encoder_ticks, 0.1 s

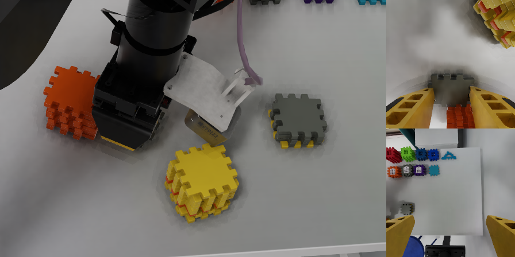R joints -12 77 98 -84 -6 -10, 276 -352 301, 46 1 -89, 0 -100 -2, 94. L joints -46 112 73 -51 0 73, 245 61 12, 1 0 -100, -88 48 -1, 43. Camera -247 215 721, 54 -24 -81, -15 -97 19
1909,2929,3166,1089,1980,1930,94,1529,3325,2881,1470,2051,2879,43

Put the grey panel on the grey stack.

1909,2929,3166,1089,1980,1930,94,1519,3310,2925,1425,2047,2863,38
